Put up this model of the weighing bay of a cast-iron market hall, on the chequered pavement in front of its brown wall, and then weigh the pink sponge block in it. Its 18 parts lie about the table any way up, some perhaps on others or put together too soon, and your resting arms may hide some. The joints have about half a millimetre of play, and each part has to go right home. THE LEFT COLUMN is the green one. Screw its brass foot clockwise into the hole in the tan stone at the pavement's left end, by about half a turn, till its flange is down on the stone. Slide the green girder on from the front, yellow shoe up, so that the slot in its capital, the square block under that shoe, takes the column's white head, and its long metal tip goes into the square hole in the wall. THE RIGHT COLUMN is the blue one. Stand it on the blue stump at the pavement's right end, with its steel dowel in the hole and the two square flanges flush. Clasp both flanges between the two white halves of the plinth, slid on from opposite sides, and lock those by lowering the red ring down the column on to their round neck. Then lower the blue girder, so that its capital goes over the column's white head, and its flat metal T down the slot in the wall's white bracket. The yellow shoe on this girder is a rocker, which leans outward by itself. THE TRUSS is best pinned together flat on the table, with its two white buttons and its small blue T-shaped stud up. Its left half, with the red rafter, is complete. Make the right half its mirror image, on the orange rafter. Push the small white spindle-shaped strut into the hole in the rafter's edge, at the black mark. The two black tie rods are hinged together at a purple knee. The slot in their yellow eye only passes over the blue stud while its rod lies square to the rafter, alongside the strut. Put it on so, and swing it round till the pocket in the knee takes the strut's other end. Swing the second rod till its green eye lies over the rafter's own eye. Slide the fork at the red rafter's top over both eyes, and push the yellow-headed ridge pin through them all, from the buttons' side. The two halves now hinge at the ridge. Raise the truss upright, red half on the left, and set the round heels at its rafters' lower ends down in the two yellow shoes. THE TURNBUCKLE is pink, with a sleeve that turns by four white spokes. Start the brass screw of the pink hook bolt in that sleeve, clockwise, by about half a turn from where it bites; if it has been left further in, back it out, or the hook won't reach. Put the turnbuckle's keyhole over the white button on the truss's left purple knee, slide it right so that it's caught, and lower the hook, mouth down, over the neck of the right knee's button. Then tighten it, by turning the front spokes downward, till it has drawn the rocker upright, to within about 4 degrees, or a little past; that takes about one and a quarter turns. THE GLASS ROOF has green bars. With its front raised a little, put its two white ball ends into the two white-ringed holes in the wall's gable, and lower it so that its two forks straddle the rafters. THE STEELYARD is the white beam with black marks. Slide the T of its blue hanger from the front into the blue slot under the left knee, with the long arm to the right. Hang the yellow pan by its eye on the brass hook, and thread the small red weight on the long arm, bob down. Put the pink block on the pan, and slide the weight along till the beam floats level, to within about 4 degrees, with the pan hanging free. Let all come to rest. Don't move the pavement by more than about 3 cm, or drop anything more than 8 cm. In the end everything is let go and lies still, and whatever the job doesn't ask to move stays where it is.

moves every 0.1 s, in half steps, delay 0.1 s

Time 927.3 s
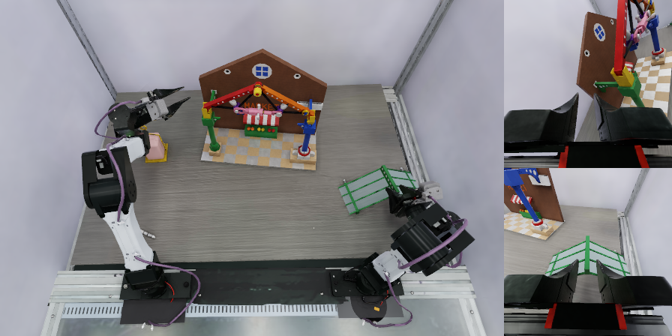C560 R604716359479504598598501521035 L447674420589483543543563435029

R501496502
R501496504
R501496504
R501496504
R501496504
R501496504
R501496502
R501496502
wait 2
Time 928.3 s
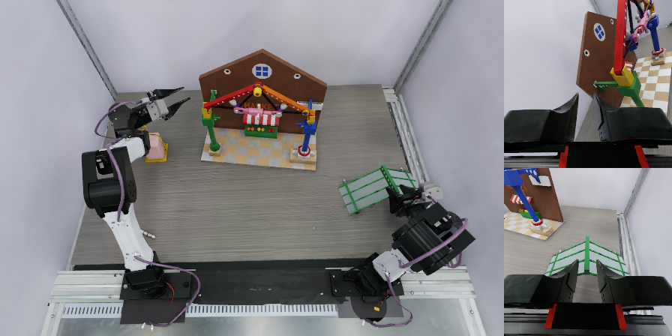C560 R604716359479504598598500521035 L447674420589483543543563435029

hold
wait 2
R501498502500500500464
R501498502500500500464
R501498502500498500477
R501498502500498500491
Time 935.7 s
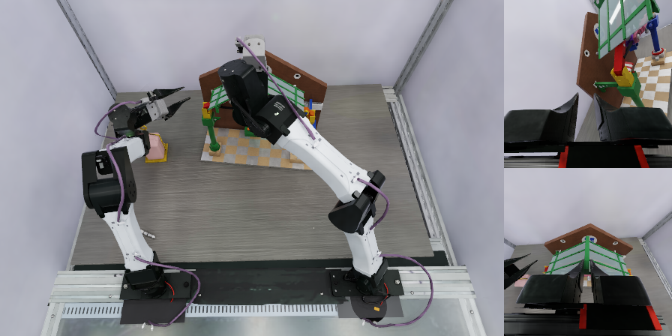C560 R499644402510520597599498490009 L447674420589483543543563435029

R511472513510502505491
R511470509510502505491
R511470509510504505491
R514466506510504505491
R516466505508504506491
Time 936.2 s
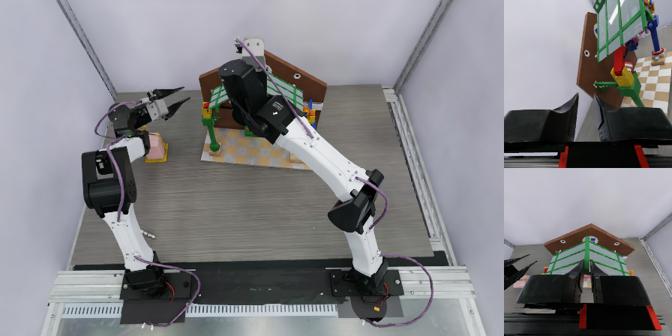C560 R498645403510520597600498490009 L447674420589483543543563435029

R516466505508504506491
R516466505508504506491
R516466505508504506491
R516466505508504506491
R514466504508504506491
R511468503508502506491
R506472500508502504491
R506480498505502503491
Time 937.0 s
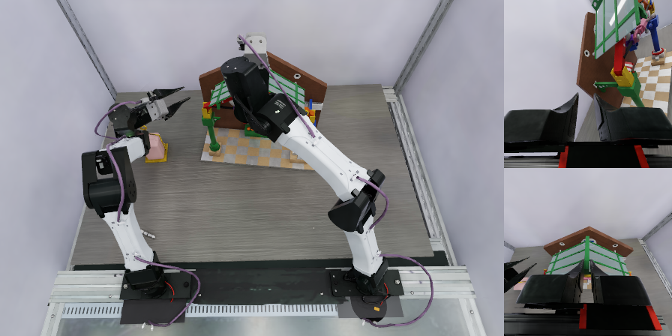C560 R500643404511519598599499490009 L447674420589483543543563435029

R506482498
R506482498
R506482498
R506484498
R506488498
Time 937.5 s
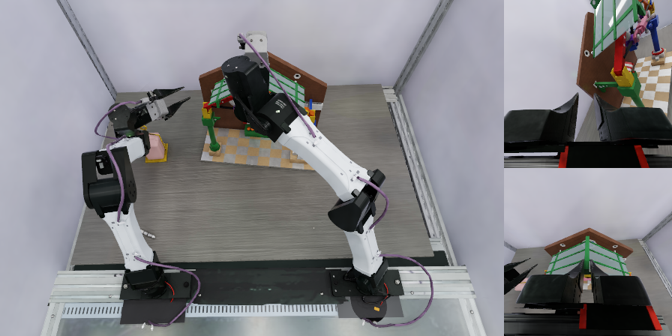C560 R500642404510518598599499490009 L447674420589483543543563435029

R504488499
R504488499
R504488499
R504492499
R504498499
hold
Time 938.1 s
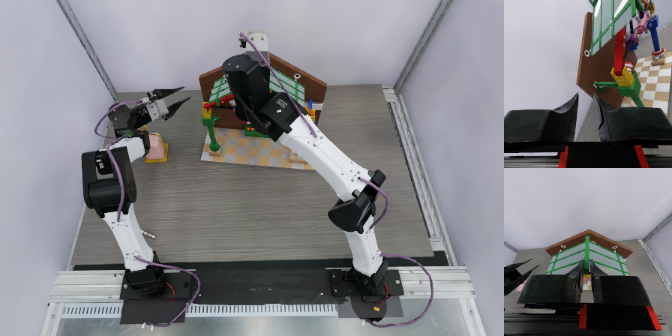C560 R500641404510517598599500490009 L447674420589483543543563435029

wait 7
R503500501
R503502503
R504502507
R505504509
R506504511
R504506511
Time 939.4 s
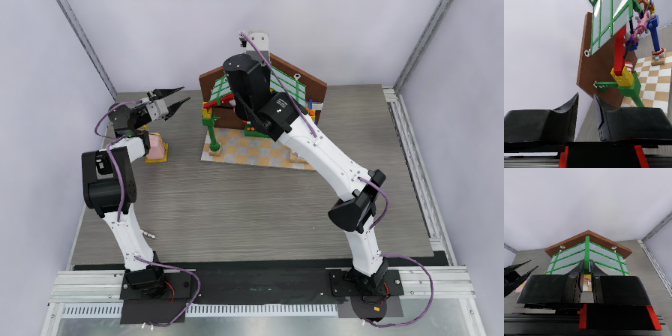C560 R501641405511517598599500489009 L447674420589483543543563435029

R501506508
R497506505
R497508503
R497508503
R497506503
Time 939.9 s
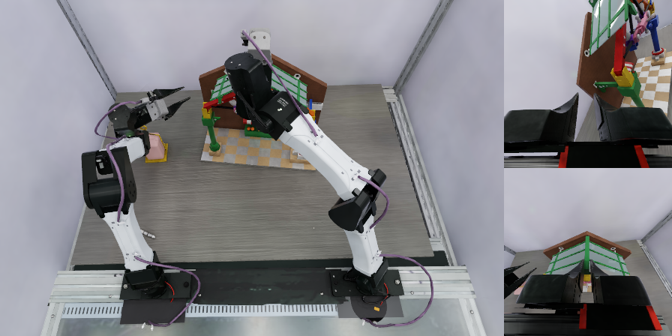C560 R501641406512517598599500488009 L447674420589483543543563435029

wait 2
R499502503
R497502505
R497502505
R497502503
R494502502
R494502502
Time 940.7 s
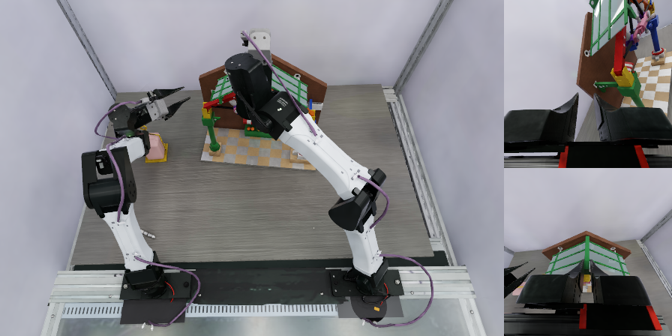C560 R502642406512517598599500487009 L447674420589483543543563435029

R494502502
R494502502
R494502502
R494502502
R494502502
R494502502
R494502502
R494502502
R496502501
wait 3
